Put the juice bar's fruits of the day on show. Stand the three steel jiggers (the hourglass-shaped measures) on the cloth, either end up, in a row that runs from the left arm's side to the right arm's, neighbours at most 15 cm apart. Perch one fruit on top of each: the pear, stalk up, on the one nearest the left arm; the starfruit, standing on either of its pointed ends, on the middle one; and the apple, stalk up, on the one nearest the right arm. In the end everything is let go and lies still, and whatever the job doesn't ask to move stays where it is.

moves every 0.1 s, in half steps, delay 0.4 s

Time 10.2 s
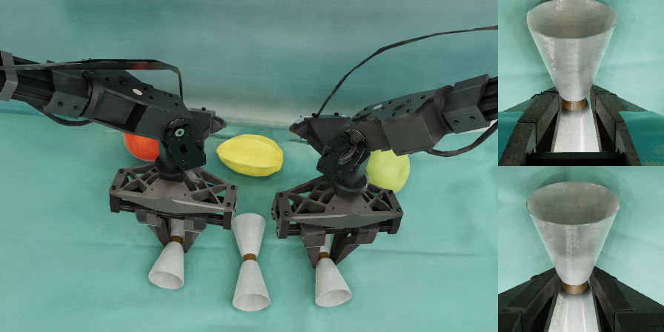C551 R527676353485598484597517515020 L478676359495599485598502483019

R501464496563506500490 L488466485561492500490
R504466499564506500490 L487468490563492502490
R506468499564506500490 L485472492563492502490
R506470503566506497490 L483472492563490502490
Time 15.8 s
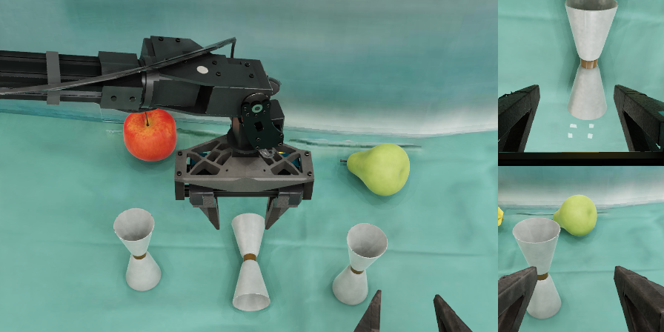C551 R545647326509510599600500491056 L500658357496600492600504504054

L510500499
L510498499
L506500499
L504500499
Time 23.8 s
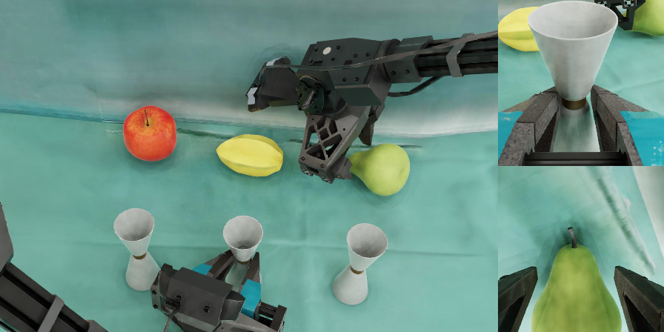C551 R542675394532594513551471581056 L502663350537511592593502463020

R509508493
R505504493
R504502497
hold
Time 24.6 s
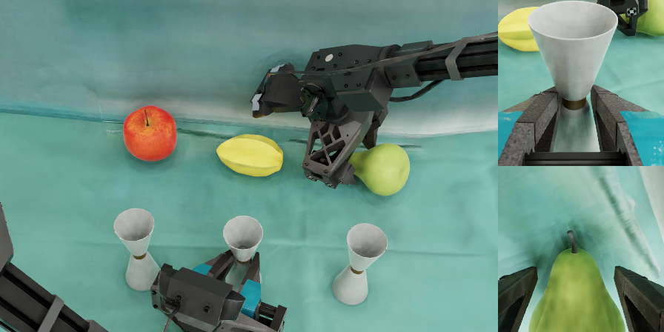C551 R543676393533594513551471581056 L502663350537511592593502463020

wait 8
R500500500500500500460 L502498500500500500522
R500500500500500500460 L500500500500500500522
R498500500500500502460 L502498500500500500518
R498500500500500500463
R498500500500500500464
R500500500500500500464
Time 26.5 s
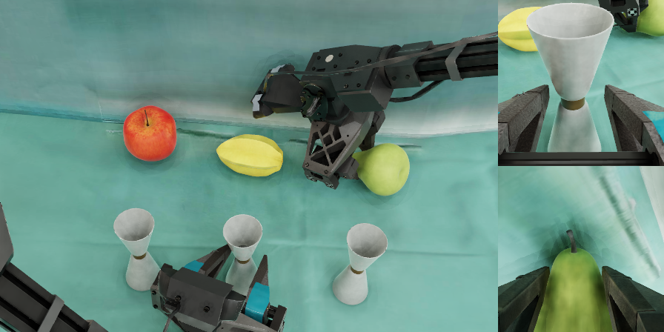C551 R543677393533594513551471581038 L502663350537510592593502463040

R425382465487470558490 L452428460448530533500
R422392458486468560490 L448428474444532538500
R419404454484468561490 L443432477447534541500
R419410452483470559490 L439436484449534543500
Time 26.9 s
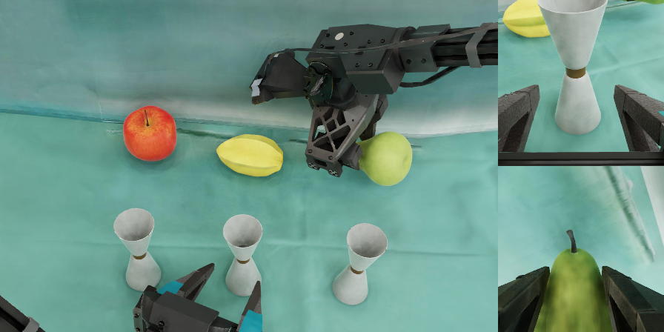C551 R540666391524596510548479585038 L497661340539518590591504460055

R417418450481470559490 L438440488453536542500
R411422449482470561490 L437446494457536542500
R409426449484470563490 L436450500463540541500
R407430450484470563490 L434456503469544538500
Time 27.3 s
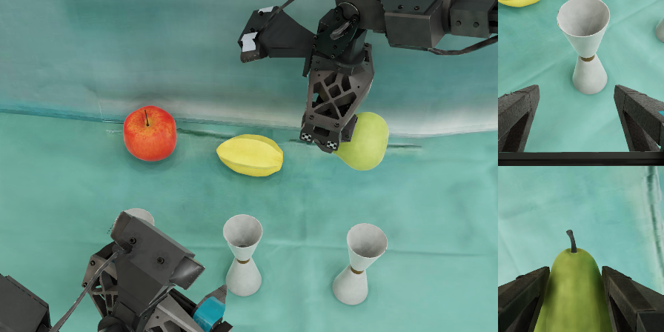C551 R527650383489599501532502595038 L489648335545555570579512440055

R409434449482472561490 L433460515476550531500
R408438447482470561490 L432466521481554525500
R409448449482470561490 L438474532485556512500
R407456452479470559490 L442482538488554502500
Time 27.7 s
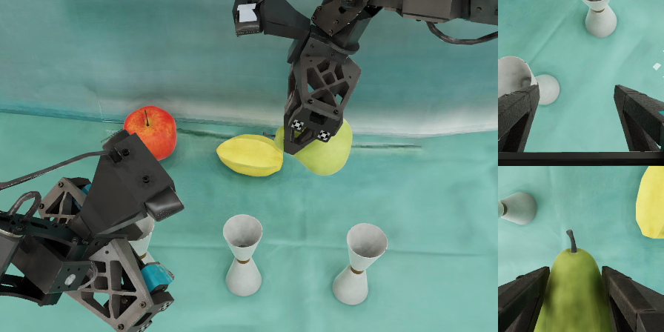C551 R512640373459590484508521598037 L478638335540581544556516419055

R411460451479470559490 L453490540489550489500
R413462449479468559490 L461492539489546481500
R417468448479468559490 L473498538487538476500
R423468450477466559490 L481500537484530472500
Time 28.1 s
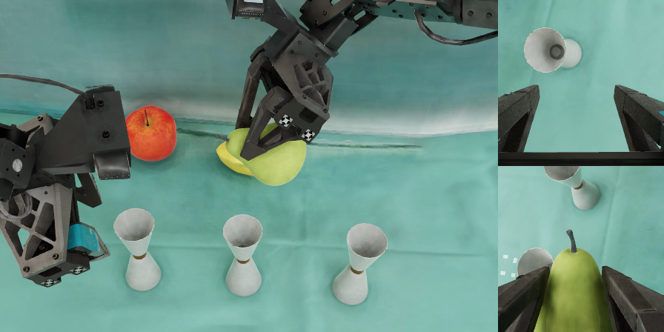C551 R498632364436569465480529594037 L465632339538590521520515403055

R429470453478466561490 L485502536482526468500
R436474456478466561490 L487502538477524467500
R442474461480466561490 L487502540473524463500
R451478464479466559490 L489502540471524459500
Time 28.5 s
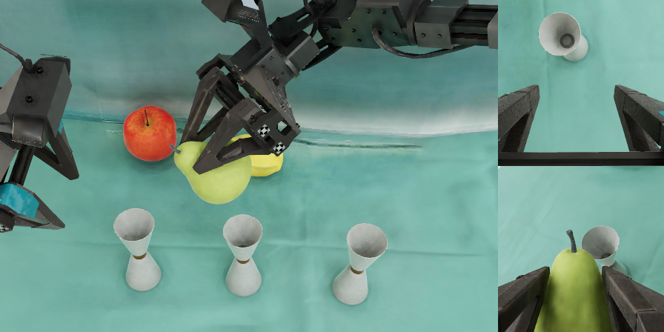C551 R485628356427540445452527584037 L457630345550587502488510401055

R458480469481468559490 L495504527474512473500
R464486470481470555490 L504502514482502486500
R477484481489482538490 L508502503489500495500
R490480485495490521490 L506506501494498499500
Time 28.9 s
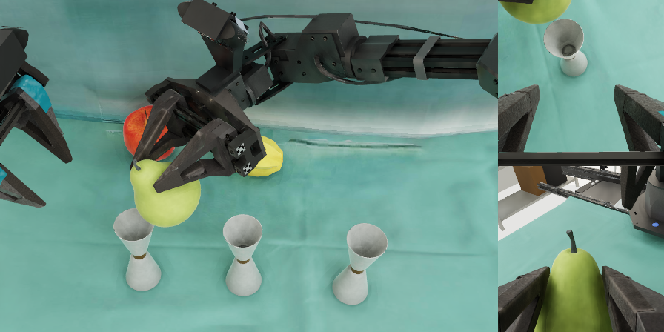C551 R474627349432509427429516568037 L454629351565574482468506406055

R496476497498498512490 L507508505494496499500
R498476498499500510490 L507506505494496499500
R498478498499500508490 L504506503
R498480498499500508490 L503504504
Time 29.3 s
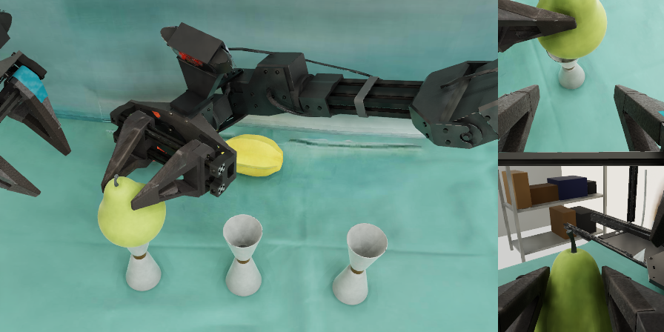C551 R469629345444487418417504556037 L453629353570566474464502407055

R497484496
R497488496
R500492498
hold
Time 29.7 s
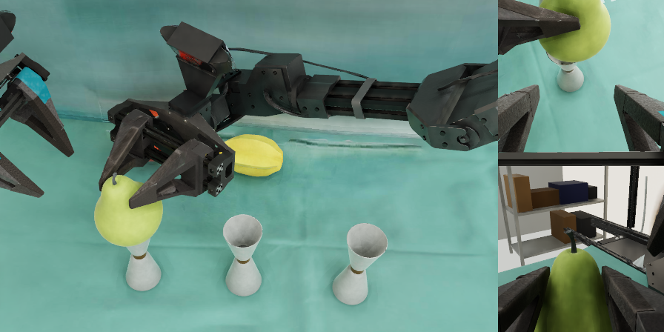C551 R469627345445485418417502555037 L454629353571566473465500406055

hold
hold
hold
hold
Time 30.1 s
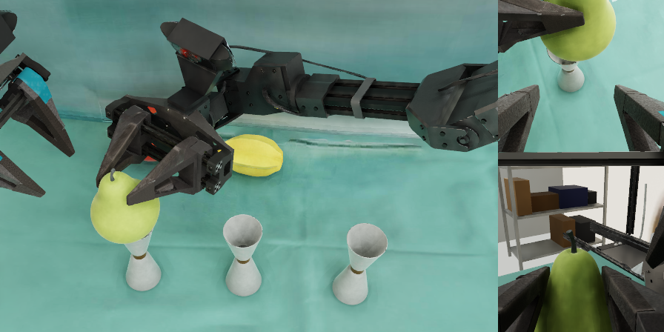C551 R469626345446484418417500555037 L454630353571565473465499406055

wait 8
R501502508506500501490
R502504518510500501490
R502510518510500501490
R502516518506500501490
R502526516
R502530516
R500532514
R500530514
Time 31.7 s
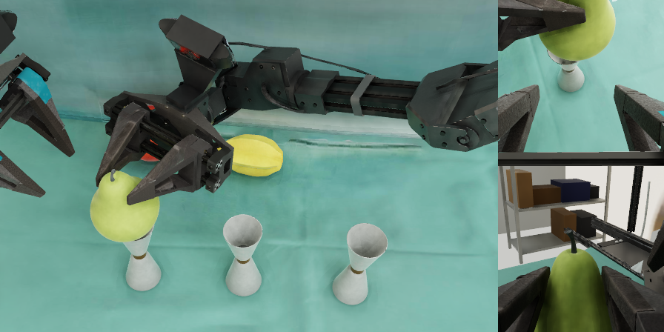C551 R469626345447487416416497554037 L454630353571565473465499406055

R500524514
R502518514
R502514514
R502514514
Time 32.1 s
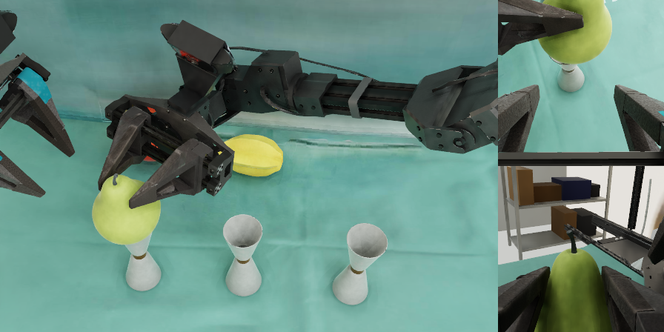C551 R469628345447487416416496554037 L454630353571565473465499406055

R502514514
R502514514
R501512510
R501506508
R498504502
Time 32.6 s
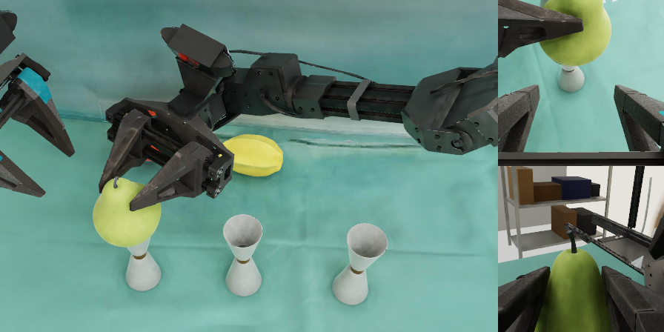C551 R469629345447487416416496554037 L454630353571565473465499406055

hold
hold
hold
R499500496500500500521
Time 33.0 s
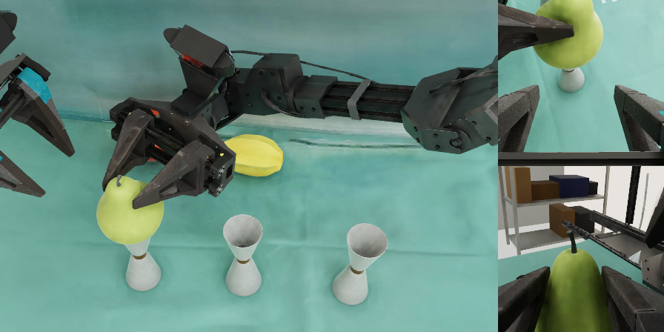C551 R469631347446487417416497554037 L454630353571565473465499406055

R500500498500500500521
R500500498500500500518
hold
hold
hold
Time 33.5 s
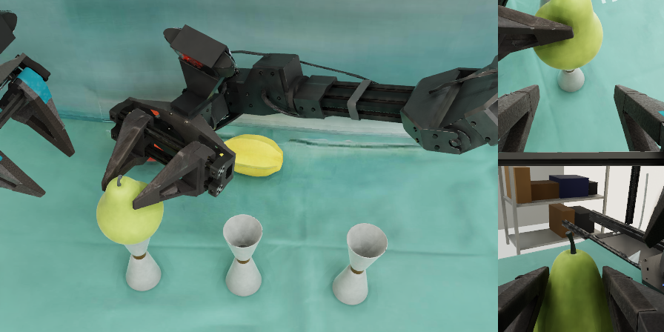C551 R469631347446487417416497554046 L454630353571565473465499406055

hold
R518476526 L501520536500496502500
R535452552 L501542572501490504500
R545444581503512492500 L503560615501464508500
R547434599506524487500 L506564638504442512500
R536464594511540472500 L505568645504432516500
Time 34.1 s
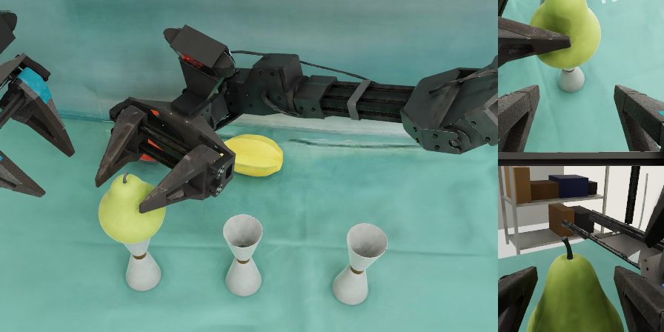C551 R469631347447487416416497554056 L454630354571566473465499406055

R525498583513550462500 L505568647502432516500
R511526571514556454500 L502564643502432516500
R506536564514558452500 L502560639504430516500
R504544564514562452500 L504532590505454509500
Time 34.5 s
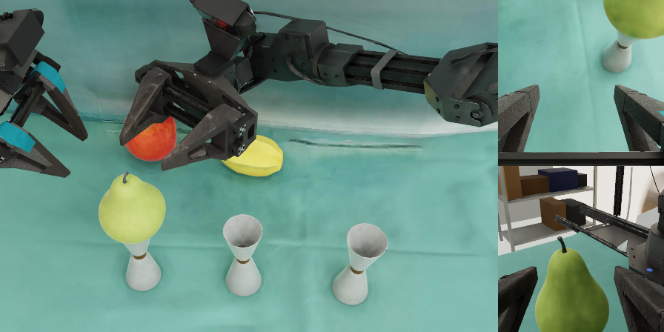C551 R475625360439493421421502561056 L454642372570570489487497401055

R504550564514562452500 L505508542507482505500
R502554562514562452500 L510492513
R501556556516560452500 L509488505
R496554547516556454500 L509488505
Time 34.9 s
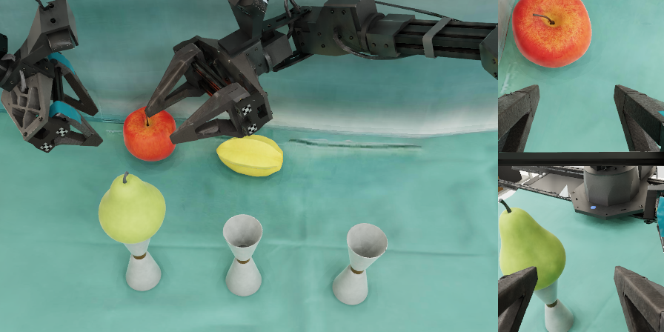C551 R477632373418519447449515585056 L453655395561578516529497404055

R494550543518554455500 L508486503
R495542539519550457500 L506488503
R495534541519544461500 L504492501
R494524543520538465500 L502492502
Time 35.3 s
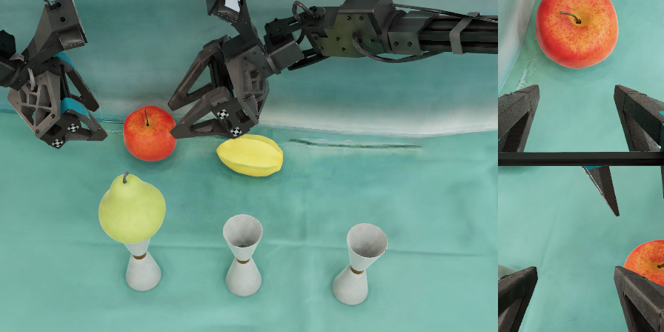C551 R478643385414549483491518598056 L453657398558579520534499406055

R493532541520536467500 L500494500
R495522527517520478500 L500496502
R494508513513504490500
R493498505508498497500
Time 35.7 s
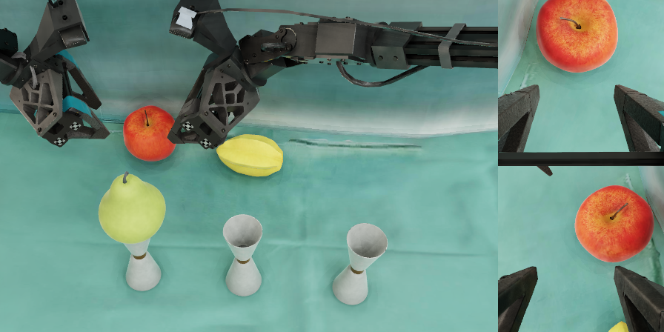C551 R479652392430571512527511596056 L454656398559578520533500406055

R493496505
R492494503
R490494501
R492498499
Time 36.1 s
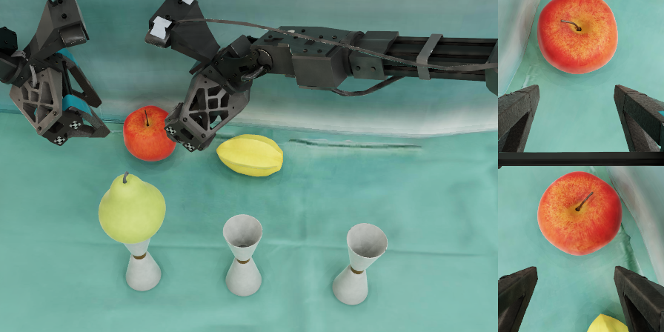C551 R479656396442578525540501592056 L454655398559578521533500406055

R494498497
hold
hold
hold
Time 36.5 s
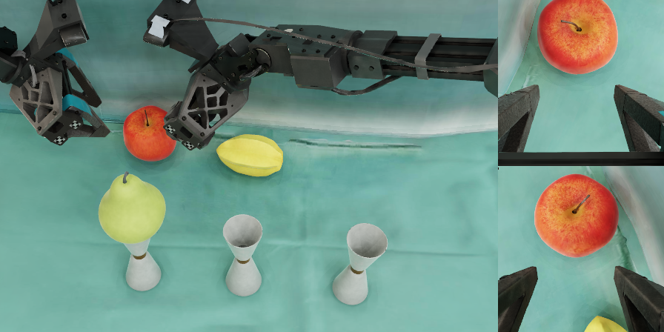C551 R479656397442577525540499592056 L454655398559578521533500406055

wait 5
R501514504500500500494 L508514501500500500494
R501530506500500500494 L517526504500500498494
R499544506 L515546504
R499552504 L512556498
R503566504 L505568495
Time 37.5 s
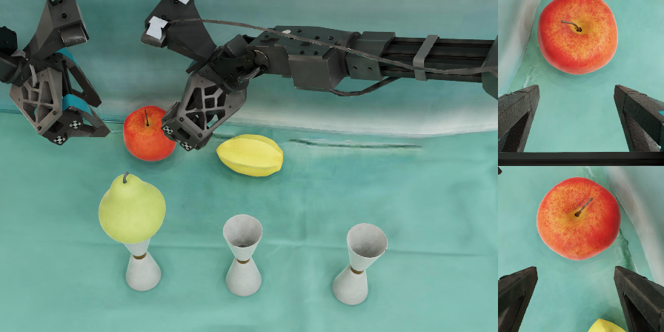C551 R478656397442577526539499592055 L454655399559578521533500406054

R504576501 L503582492
R502572502 L500582488492498503500
R499564504 L505574489492498503500
R497546506 L507554491494498503500
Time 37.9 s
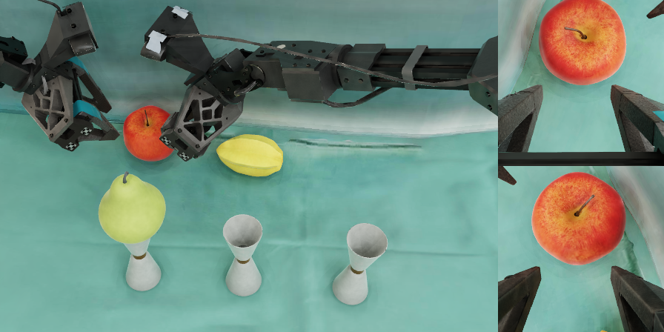C551 R476662397441576526540500592051 L456660401561576522533501406050

R491528507 L509540493
R485510510 L514524496
R483504510 L520514499
R487500508 L516510498
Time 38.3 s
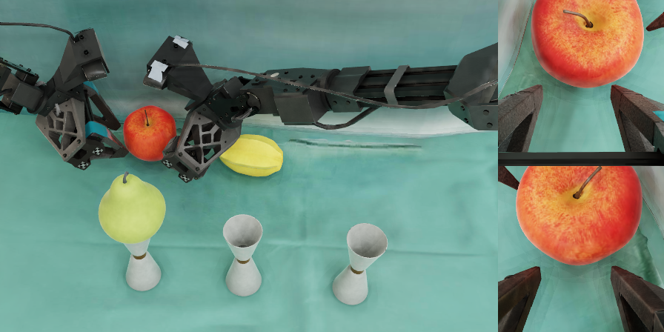C551 R476674398442577525540500592051 L458671401560576523533501406050

R491498505 L512508496
R492496499 L507506495
R495496495 L505506495
R495496493 L503506496
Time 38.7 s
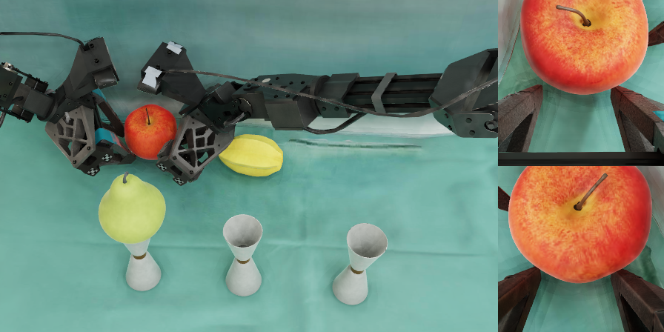C551 R473676400442577526540499592051 L460674402560577522534501406050

R495494495 L503506496
R495496493 L503504496
R495496493 L503504496
R497500494 L503502496
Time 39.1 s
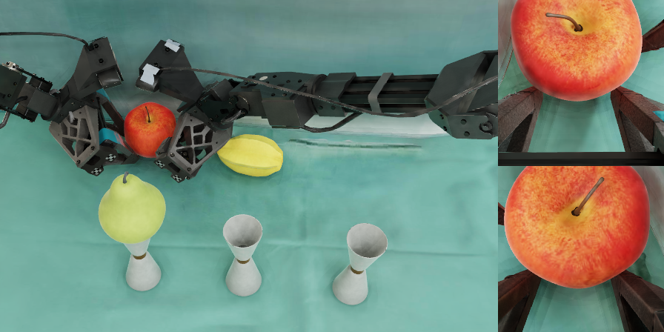C551 R473677401442577526540499592051 L461675402560577522534501406050

R497496494 L501502496
R497500494 L501500496
R497500494
R497498494
R497496494
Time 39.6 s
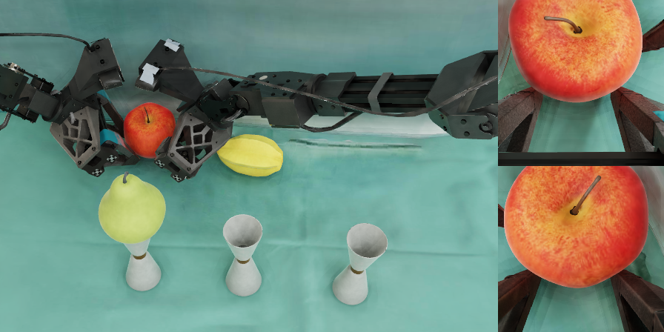C551 R473677401442577526540499592051 L461675402559577522534500406050

R497498494
R497498494
R495496495
R497498496
R517468494 L522470497
R539438493 L542440497
R567418491 L570418493
R584408493 L586410495508504499500
R593414484 L593414488510504499500
R596420475 L596416479510504499500
R587434473 L588426476512504498500
R581448471 L578434480512504498500
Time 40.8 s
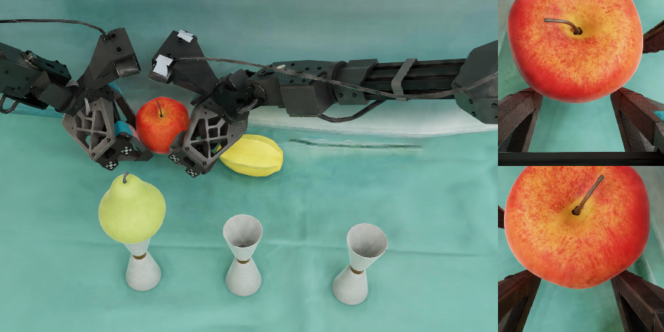C551 R480670398443578524539500592051 L468668399558579519535496407050

R571460475 L566442483510504497500
R569464473 L566444481510502497500
R571468471 L568446479507500495500
R569474471 L566448481507500495500
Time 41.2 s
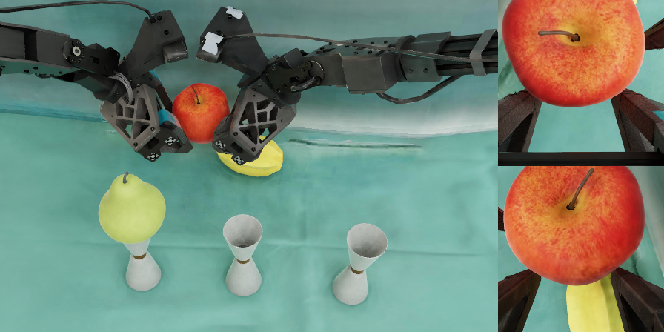C551 R495657392442578525539500592051 L483658393557580518535497406050

R571480469 L564458480507500495500
R572482466 L567460475507500495500
R568486465 L565462475507500495500
R570490463 L563464476508500497500
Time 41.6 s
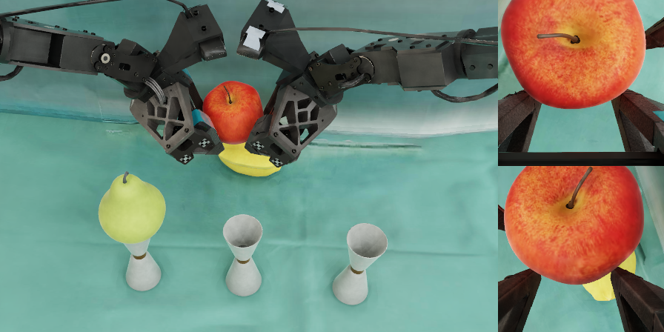C551 R506650386441577525538500592051 L494651387557580519534498406050

R571492458 L567466471506500497500
R569498459 L563470474505498495500
R567500457 L563472470505498495500
R567506455 L563474472505498495500
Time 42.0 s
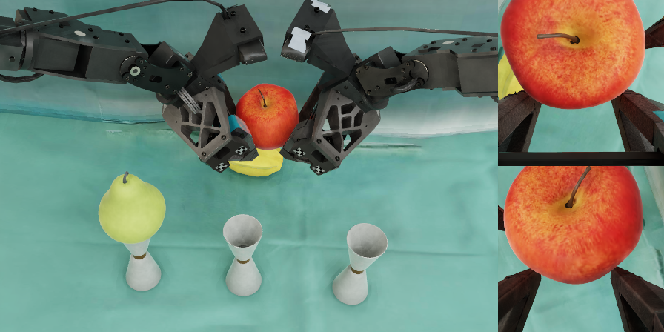C551 R517645379441576525538499592051 L505646380557580520534499406050

R563510457 L559476472505500495500
R545512474 L541478491505500495500
R540518479 L534480496503498496500
R536520481497504496500 L534480498503498494500
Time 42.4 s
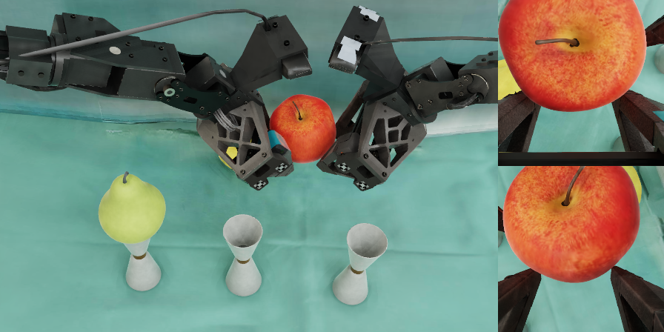C551 R527641370440576526538499592051 L515644371557580520534500406050

R536520481497504494500 L532482498503498494500
R532522486497502494500 L527480503503498494500
R527522490497502494500 L523482507503496496500
R525524493497504494500 L519484510503496496500
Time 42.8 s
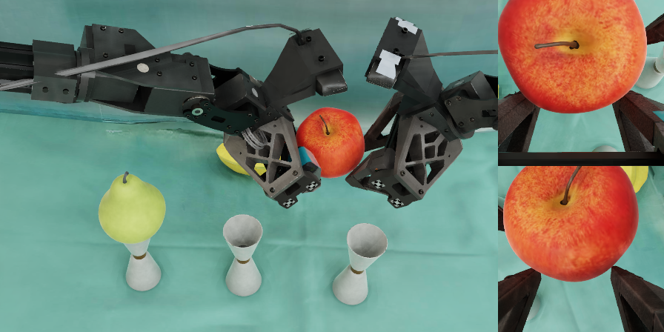C551 R534640364439575526538499592051 L522643365556580520533500406050

R524524495497504492500 L519482510503498494500
R522524495497502492500 L518482512503498494500
R522522495497502494500 L520482512503498494500
R520522497497502494500 L518482514503496494500
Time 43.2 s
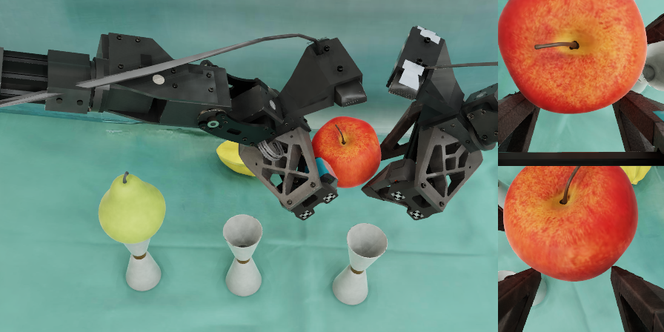C551 R538639361439575526538499592051 L526642361556580520533501406050

R516526500495504493500 L512482517503496494500
R513526504495504493500 L507482521503496494500
R511526507495504493500 L507482523503498494500
R509526507497504492500 L507482523503498494500
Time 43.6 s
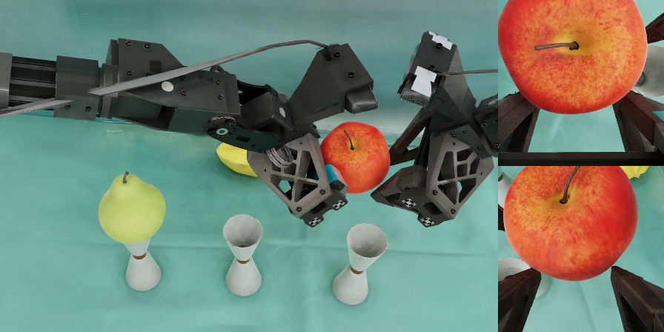C551 R540639359439574526538499593051 L528642359556580520533501406050

R509526507497504492500 L507482525503496494500
R511526509497504492500 L505484522503498494500
R507522507497504494500 L503488520
R507514507 L502492516
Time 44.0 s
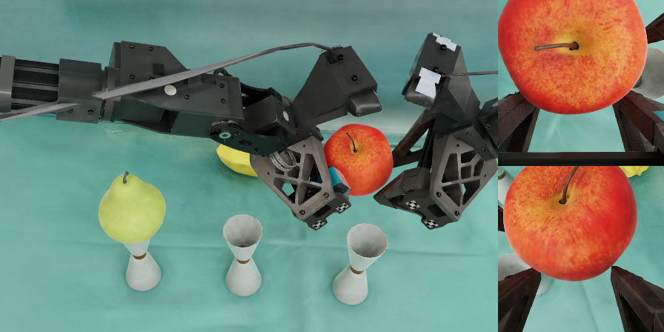C551 R541639358439575526538499592051 L528642359556580520533501406050

R505508505 L498496512
R503504506 L499494508
R501502504 L498496502
L500496498
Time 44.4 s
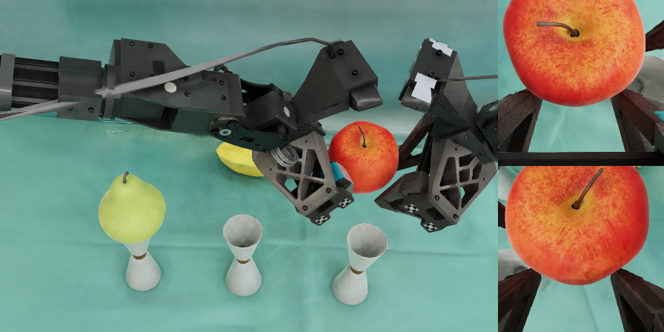C551 R541641358441576526539499592051 L529641360558578521533501406050

hold
L499498496
L499498494
L499498494
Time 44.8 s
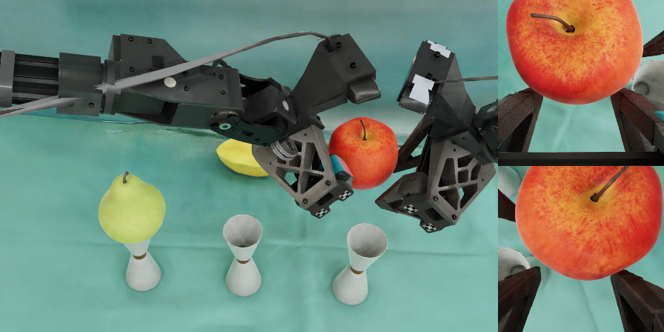C551 R542642359441577526539499592051 L529640362558578522534501406050

L499498494
L499498496
L499498496
L499500494
hold
R504500469 L502502467
R506502441502498500500 L502504441502500500500
R502498441504494499500 L504506437
R502500441508492499500 L502510437504504501500
R503500449508494501500 L499514446
R503502449508492499500 L498514442504502501500
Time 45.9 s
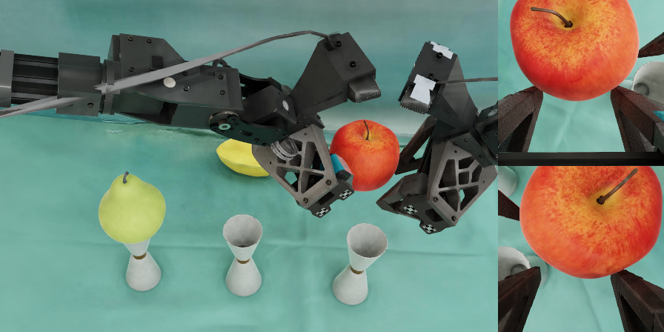C551 R542643357442577527542500591051 L529640361559578523535501406050

R503502461506494499500 L498514456
R502506471506496499504 L498516466502502502504
R503510477506496499500 L498520472
R501510480504494499500 L497522476
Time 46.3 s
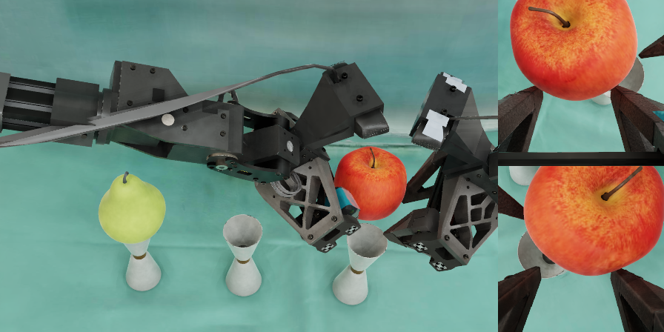C551 R543643347442576528542499591051 L530641351559577524535503406050

R502512482504494497500 L497524480
R500506488 L496526484
R501510490 L498526486
R501514492 L498530488
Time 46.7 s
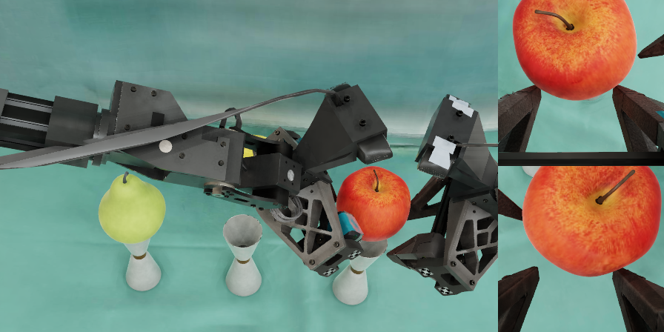C551 R544645343441576529541498591054 L530642346559576525535503406053

R501518492 L497536490
R501514494 L495540491
R501508494 L495538493501500506500
R501504496 L495534495501500506500
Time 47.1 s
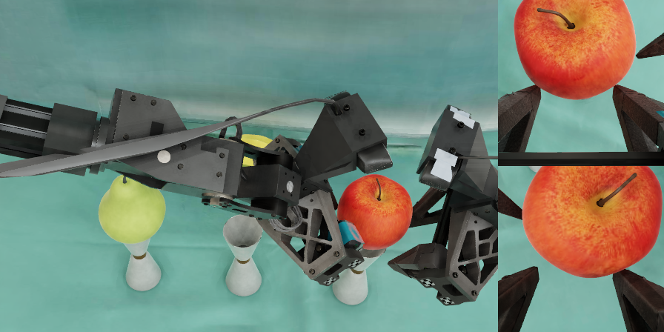C551 R544646341441576529540497591054 L531642344560576525535503406053

R501504496 L495532495501500506500
R501504496 L495532495501500508500
R501504496 L495532493501500508500
R501502496 L495522495
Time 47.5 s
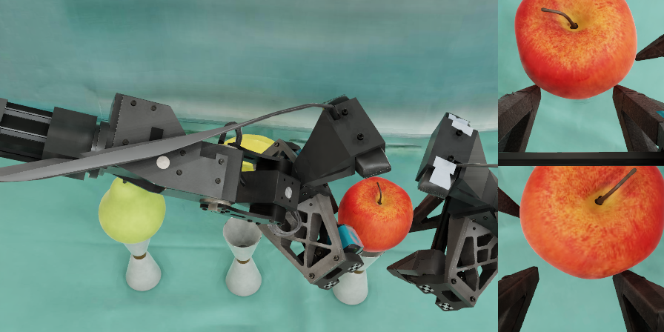C551 R544647341441576529540497592054 L531643344561575525535503406053

L498512498
L498506502
L498506502
hold
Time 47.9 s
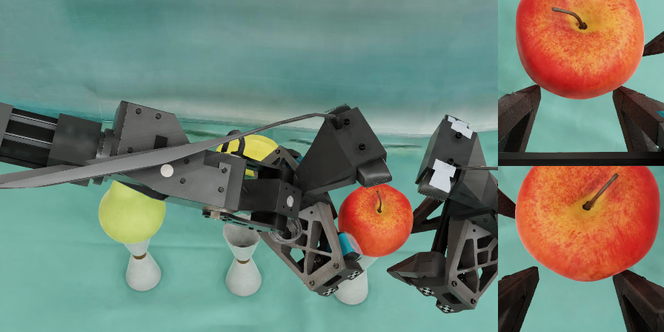C551 R544648340441576528539496592054 L530645343559576525534504406053

hold
hold
hold
R508500497 L492500497
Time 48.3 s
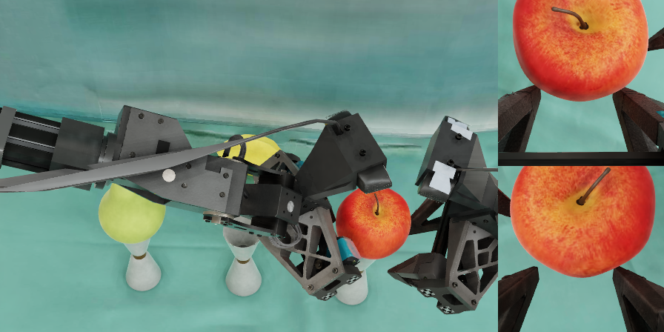C551 R544648340441576528539496592054 L530647343558577525535505406053

R515502494 L485498494
R523502489 L476498489
R524498487 L476486483
R538464481497502492500 L462458491502504500500
R549428475492502485500 L451436498505508505500
R538404479481504460500 L446458551512516529500
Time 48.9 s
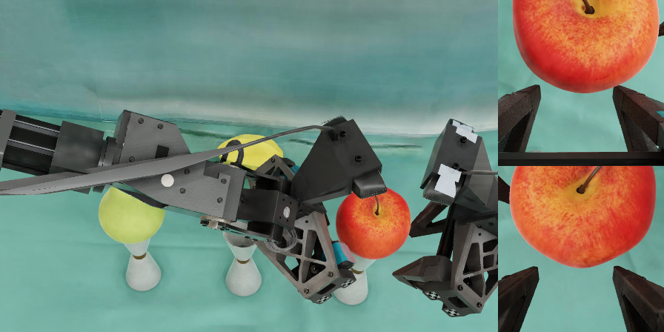C551 R546648339442576528539496592054 L528649343557578526535505407053

R520396485468506442500 L446492598517522552500
R507430493474506457500 L451518637518520560500
R498464500486506482500 L460530655518518562500
R494484501496502497500 L463538646518520562500
